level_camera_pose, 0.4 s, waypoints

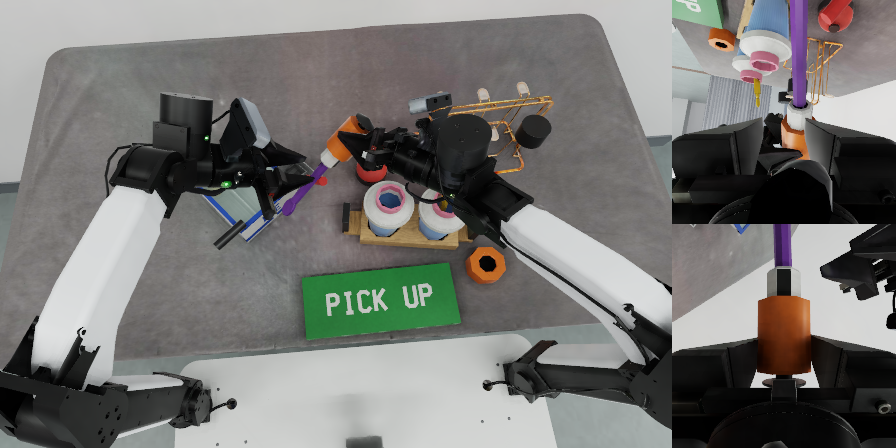R 18 531 341, -81 22 55, -51 -71 -48, 42. L -57 544 290, 83 51 23, -33 11 94, 36. Camera 796, -1 94 35, 100 1 0
R504633335419522555449429452042 L486636322583551523467511594036

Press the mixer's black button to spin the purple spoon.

R513620331424539552436469430027 L495629321582552526464511592036
